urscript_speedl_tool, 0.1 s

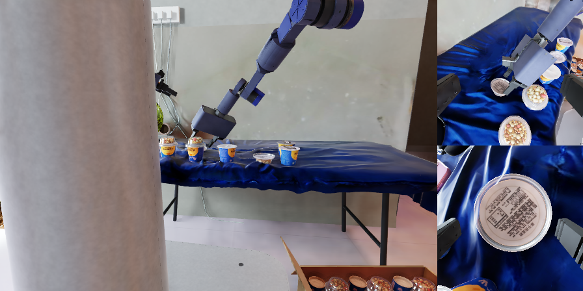R -72 162 952, -51 77 38, 83 34 44, 81. L -178 -29 890, 79 50 37, 42 1 -91, 81. Camera 217, 0 18 98, 100 0 0

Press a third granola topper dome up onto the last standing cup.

speedl(in_tool([0.050, -0.002, 0.036, -0.11, -0.24, -0.42]), a=5) # right
rq_move(0) # right
speedl(in_tool([0.000, 0.000, 0.000, 0.00, 0.00, 0.00]), a=5) # left
rq_move(0) # left
